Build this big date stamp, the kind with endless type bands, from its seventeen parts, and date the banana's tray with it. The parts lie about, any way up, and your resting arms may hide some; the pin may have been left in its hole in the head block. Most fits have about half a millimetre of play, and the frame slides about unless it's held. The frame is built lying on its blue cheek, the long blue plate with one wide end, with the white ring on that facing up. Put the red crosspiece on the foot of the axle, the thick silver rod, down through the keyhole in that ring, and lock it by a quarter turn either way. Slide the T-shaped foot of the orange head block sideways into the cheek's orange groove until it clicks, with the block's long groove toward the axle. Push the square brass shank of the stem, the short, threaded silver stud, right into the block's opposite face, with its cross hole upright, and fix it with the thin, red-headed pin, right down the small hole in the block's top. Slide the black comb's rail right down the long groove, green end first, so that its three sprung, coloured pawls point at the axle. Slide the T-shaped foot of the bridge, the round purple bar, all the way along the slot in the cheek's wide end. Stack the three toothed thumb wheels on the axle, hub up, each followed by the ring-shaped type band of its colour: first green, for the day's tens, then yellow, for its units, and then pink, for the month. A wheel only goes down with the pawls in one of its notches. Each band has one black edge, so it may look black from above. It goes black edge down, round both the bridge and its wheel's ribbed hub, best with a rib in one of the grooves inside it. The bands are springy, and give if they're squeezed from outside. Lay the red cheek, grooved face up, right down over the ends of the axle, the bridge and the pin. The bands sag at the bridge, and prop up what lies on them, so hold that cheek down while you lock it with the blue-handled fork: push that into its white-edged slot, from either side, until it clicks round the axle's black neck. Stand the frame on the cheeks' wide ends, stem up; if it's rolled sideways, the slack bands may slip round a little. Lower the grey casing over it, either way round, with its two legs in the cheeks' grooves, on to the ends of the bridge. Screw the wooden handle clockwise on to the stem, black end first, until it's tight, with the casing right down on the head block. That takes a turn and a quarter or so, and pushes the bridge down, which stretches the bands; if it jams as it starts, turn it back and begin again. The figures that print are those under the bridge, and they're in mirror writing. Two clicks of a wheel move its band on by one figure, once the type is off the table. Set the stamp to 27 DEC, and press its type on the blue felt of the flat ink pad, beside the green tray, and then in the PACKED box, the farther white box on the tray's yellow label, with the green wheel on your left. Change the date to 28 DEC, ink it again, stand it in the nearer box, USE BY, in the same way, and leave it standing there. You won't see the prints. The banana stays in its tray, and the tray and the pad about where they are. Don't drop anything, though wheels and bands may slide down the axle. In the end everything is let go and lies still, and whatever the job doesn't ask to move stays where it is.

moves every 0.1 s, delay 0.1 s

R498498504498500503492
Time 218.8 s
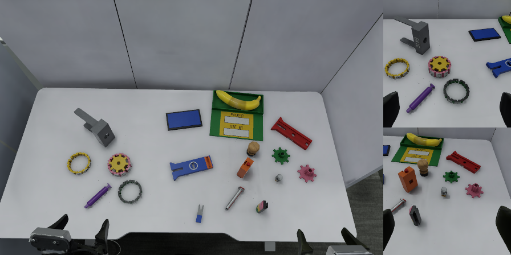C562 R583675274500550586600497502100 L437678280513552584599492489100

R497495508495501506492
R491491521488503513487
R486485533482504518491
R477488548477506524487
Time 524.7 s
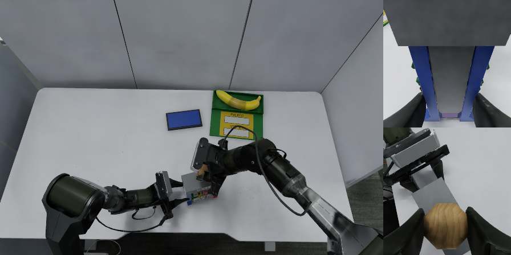C562 R509682313452587512525500597038 L500725310585548523527498404046

R502501500 L499504499
R502501500 L499504499
R502500500 L499504499
L499504499
L499504499
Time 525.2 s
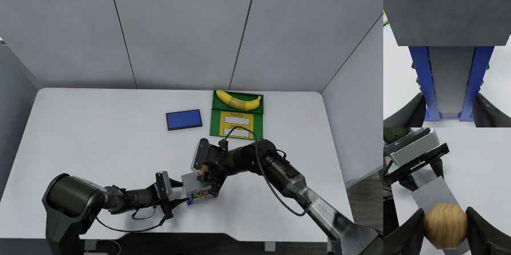C562 R509683313452587513526500597038 L500725310585548523527498404046

L499504499
L499504499
L499504499
R499503499 L499504499
R498505499 L499504499
R498506499 L499504499
R499506500 L499504499
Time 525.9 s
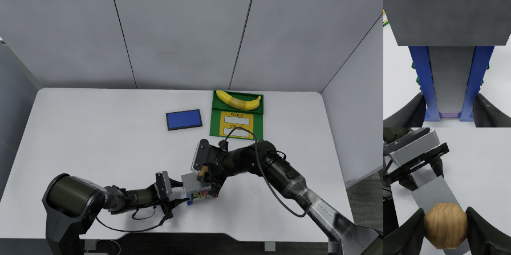C562 R509683313452587513526500597038 L500725310585548523527498404046

R500506500 L499504499
R500506500 L499504499
R499506500 L499504499
R499506500 L499504499
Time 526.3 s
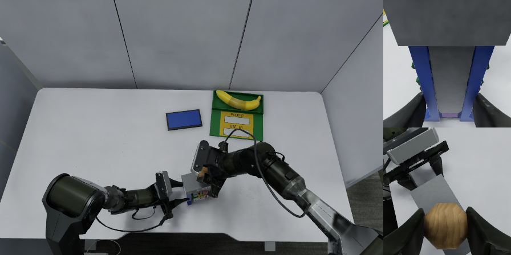C562 R510685313453587514527499596038 L500725310585548523527498404046

R499508501 L499504499
R499511501 L499504499
R500500500500500500490 L499504499
L499504499
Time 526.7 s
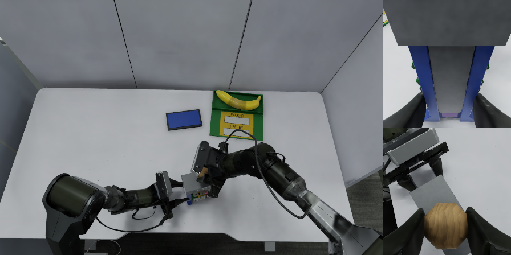C562 R509685312452586514527499596038 L500725310585548523527498404046

L499504499
L499504499
R500501500500502500490 L499504499
R500502500500505500490 L499504499
R500503501500511500490 L499504499
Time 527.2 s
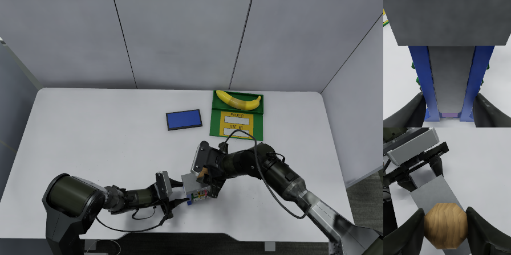C562 R509685312452587514528499596038 L500725310585548523527498404046

R500504501500517500490 L499504499
R500505502500521501490 L499504499
R500505502500523501490 L499504499
R500505502500522502490 L499503499
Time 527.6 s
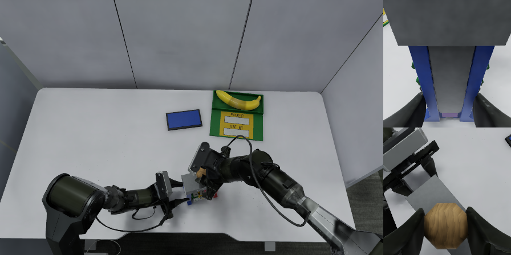C562 R509686313456587523544499590038 L500725310585548523527498404046

R501505502500520501490 L499504499
R501507502499521501490 L499504499
R501508502499522501490 L499503499
R501508501499523501490 L499504499
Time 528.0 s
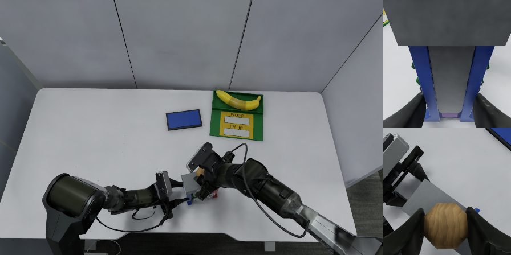C562 R510686313462586533564499577038 L500725310585548523527498404046

R501508501499523500490 L499504499
R501508501499523500490 L499504499
R502509501498524499490 L499504499
R502509501498524499490 L499503499
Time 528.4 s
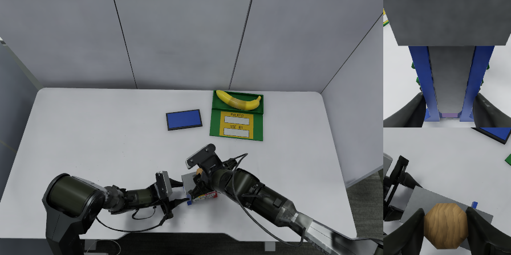C562 R511687313471586543582499558038 L500725310585548523527498404046

R502509501498524499490 L499503499
R502509501498524499490 L499504499
R503510501498524499490 L499504499
R503510501498522498490 L499503499
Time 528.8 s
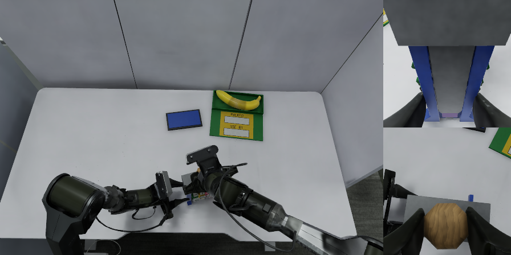C562 R511687314482586549594500535038 L500725310585548523527498404046

R503510501498521498490 L499503499
R503510501498521498490 L499504499
R503510500498522498490 L499503499
R503510500498523498490 L499503499
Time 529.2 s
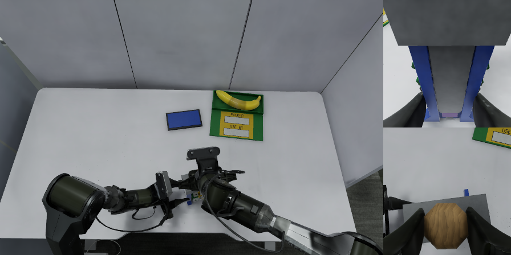C562 R512687314495586551600501508038 L500725310585548523527498404046

R503511500498523498490 L499504499
R503511500498518498490 L499504499
R503511500499514497490 L499503499
R502510500499508497490 L499503499
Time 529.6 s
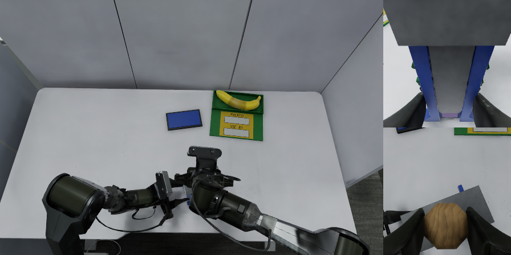C562 R512687314505586551599501489038 L500725310585548523527498404046

R502510500499504497490 L499503499
R502511500498502497490 L499503499
R501511500498501497490 L499503499
R500500500500500500490 L499503499
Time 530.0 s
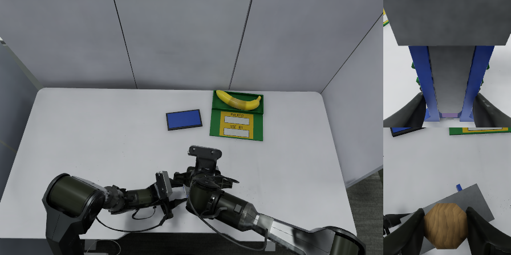C562 R513687314507586551599501484038 L500725310585548523527498404046

L499503499
L499503499
L499503499
L499503499
L499503499
L499503499
L499503499
L499503499
L499503499
L499503499
L499503499
R500501500500500500524 L499503499
R500501500500500500524 L499503499
R500501500500500500520 L499503499
L499503499
L499503499
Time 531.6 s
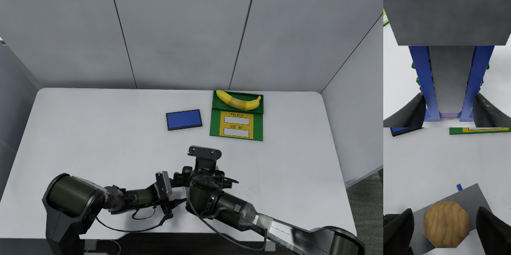C562 R512687314507586551599501484060 L500725310585548523527498404046

L499503499
L499503499
R500499500500492500500 L499503499
R500499500500485500500 L499503499
R498498500501467500500 L499503499
R497496500501454500500 L499503499
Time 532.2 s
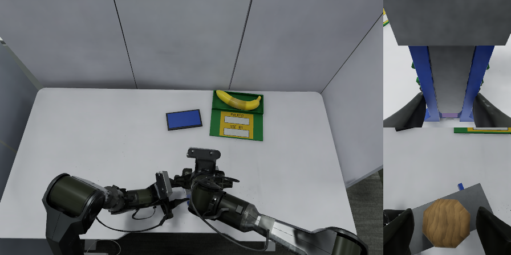C562 R512689313500586550600500499060 L500725310585548523527498404046

R495495500502443500500 L499503499
R494494500502455501500 L499503499
R494494499502456501500 L499503499
R495493499502465502500 L499503499
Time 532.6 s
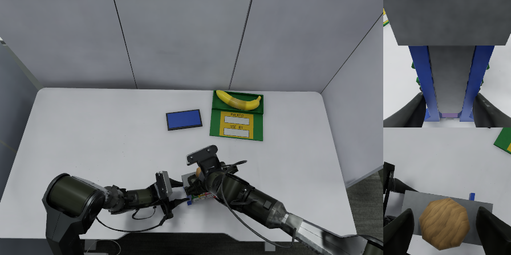C562 R511689314477587543589500546060 L500725310585548523527498404046

R497493498502459501500 L499503499
R497493498502468502500 L499503499
R497493498503462502500 L499503499
R497493498502472502500 L499503499
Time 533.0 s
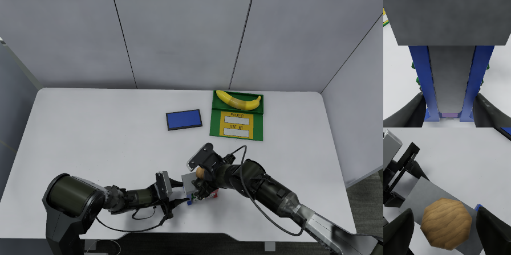C562 R510689313462587530563501577060 L500725310585548523527498404046

R498493498502466502500 L499503499
R497495497501462501500 L499503499
R497496498501467501500 L499503499
R497495497500476501500 L499503499
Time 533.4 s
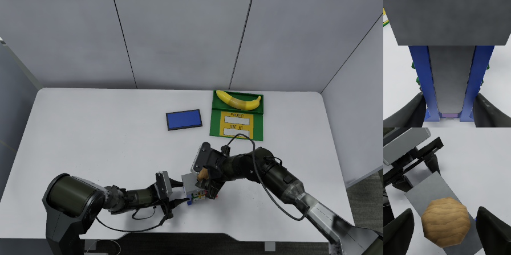C562 R510688313452587514530501595060 L500725310585548523527498404046

R498495498500488502460 L499503499
R498495499500495502460 L499503499
R498495500500498502460 L499503499
R498496500500499501464 L499503499
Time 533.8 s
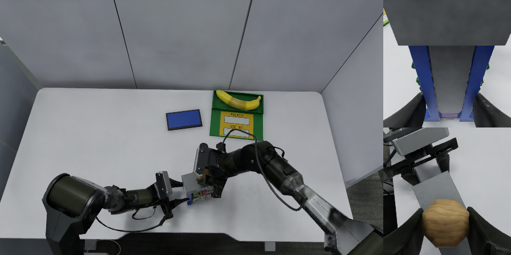C562 R510688312450587507516501599038 L500725310585548523527498404046

R498496500499500501464 L499503499
R498496500499500501464 L499503499
R498497500500501501490 L499503499
R499498500500503501490 L499503499
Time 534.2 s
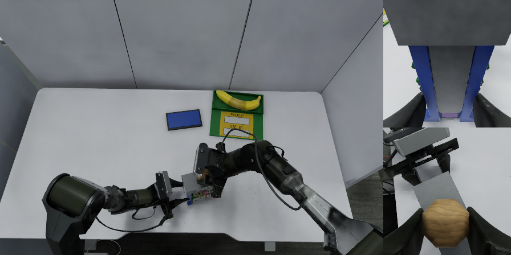C562 R509688312450587506516502599038 L500725310585548523527498404046

R499498501500509501490 L499503499
R499498501500515502490 L499503499
R499499502501522501490 L499503499
R499498502502525501490 L499503499
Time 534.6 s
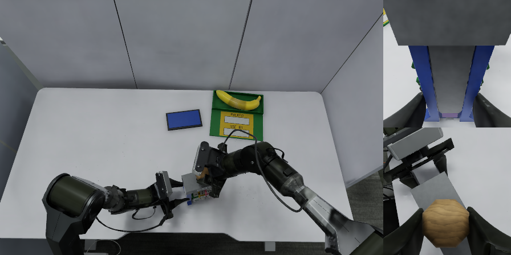C562 R510688312451586510526503596038 L500725310585548523527498404046

R499498502502527501490 L499503499
R500498502502527501490 L499503499
R500498503502527501490 L499503499
R500498503502527502490 L499503499
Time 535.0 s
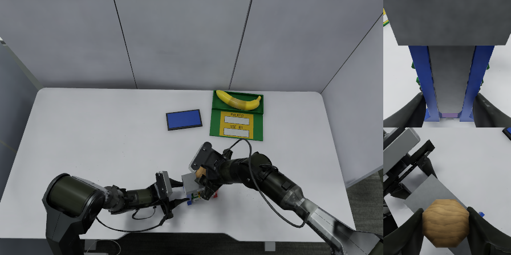C562 R510688313457587524553503585038 L500725310585548523527498404046

R500498502502527502490 L499503499
R500498502502527501490 L499503499
R500498502501527501490 L499503499
R500499502501527501490 L499503499
